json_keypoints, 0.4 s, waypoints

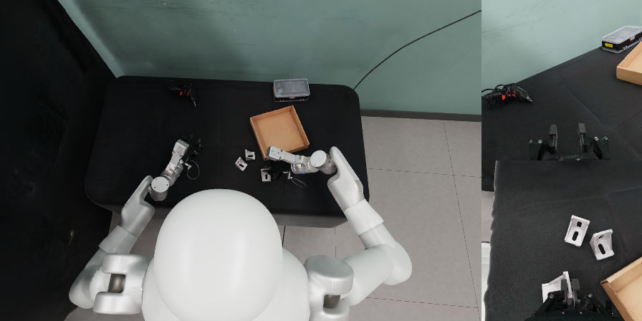R 411 -120 72, 12 71 -70, 99 -15 2, 7. L 511 176 106, 90 -35 -28, -40 -90 -18, 29. Camera 38 -37 1153, 35 2 -94, 4 -100 -1
{"right": {"points": [397.0, -204.6, 155.9, 398.2, -117.7, 72.1, 424.7, -121.7, 72.6]}, "left": {"points": [404.0, 217.7, 139.4, 501.6, 154.3, 101.6, 521.3, 197.9, 110.5]}}

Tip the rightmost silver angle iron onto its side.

{"right": {"points": [402.6, -181.9, 172.3, 396.5, -109.0, 76.7, 416.5, -109.3, 77.3]}, "left": {"points": [358.6, 190.6, 153.0, 444.5, 120.4, 101.4, 467.4, 162.1, 105.0]}}
